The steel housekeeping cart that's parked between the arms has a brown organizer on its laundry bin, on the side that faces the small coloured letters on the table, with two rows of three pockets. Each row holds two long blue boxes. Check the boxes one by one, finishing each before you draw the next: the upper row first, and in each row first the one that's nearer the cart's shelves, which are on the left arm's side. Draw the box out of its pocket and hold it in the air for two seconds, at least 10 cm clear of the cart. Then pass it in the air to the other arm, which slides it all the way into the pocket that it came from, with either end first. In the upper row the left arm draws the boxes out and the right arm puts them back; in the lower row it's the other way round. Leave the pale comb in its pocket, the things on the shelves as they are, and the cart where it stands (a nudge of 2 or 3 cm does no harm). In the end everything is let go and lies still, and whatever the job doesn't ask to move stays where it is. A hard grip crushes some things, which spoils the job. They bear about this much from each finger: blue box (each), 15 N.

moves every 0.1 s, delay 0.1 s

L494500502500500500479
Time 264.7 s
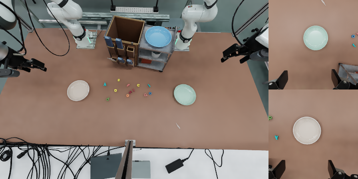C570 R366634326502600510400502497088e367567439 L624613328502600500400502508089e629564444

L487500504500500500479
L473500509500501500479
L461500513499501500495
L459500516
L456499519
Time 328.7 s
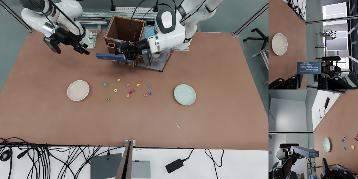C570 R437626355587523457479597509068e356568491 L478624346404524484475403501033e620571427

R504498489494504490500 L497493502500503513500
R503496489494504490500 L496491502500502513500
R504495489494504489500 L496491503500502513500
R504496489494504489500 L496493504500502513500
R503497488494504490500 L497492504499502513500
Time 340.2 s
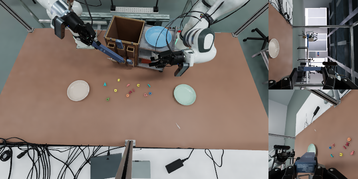C570 R454616355569552449443582507033e361568492 L524625336401502484498400500056e646568434

R486485511504505526500 L501498506
R485485513504505526500 L502498504
R486485516504506527500 L502499502
R486485518504506527500 L502499501
R485485522504507527500
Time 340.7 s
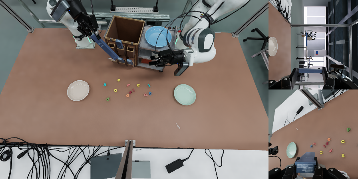C570 R453612363547574451420558511033e372573503 L524624338401500485500400499056e647569434

R484485525503507527500
R484486529503507525500
R484487532502507524500
R484489535501507519500
R484491538500507514500
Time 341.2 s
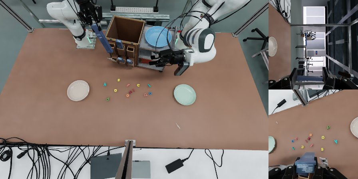C570 R452609376522586455406531513033e379577508 L524624338401499485501400500056e648569434

R484492525499507509500
R486496526498507506500
R490499527498506504500
R491501522498506503500
R495506520498505502500
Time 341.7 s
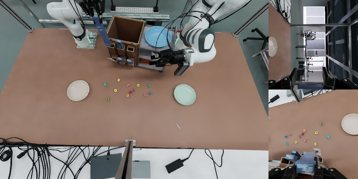C570 R452608389513588455404522515033e379582515 L524624338401499485501400500056e648569434

R496509517499505501500
R497511515499505501500
R497510511499505501500
R497509508499505500500
R496507506499505500500
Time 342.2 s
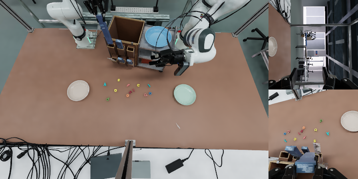C570 R455612396511588454403520515033e378585519 L524624338401499485501400500056e648569434

R496506505499505499500
R496506504499505499500
R496504503499505498500
R496503503499504498500
R496503504499504498500
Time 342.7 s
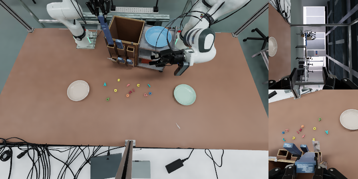C570 R455615398510588454403519516033e377586520 L524624338401499485501400500056e648569434

R496502504499504498500
R495501502499504498500
R495499501499504498500
R495498500499504497500
R495498499499504497500
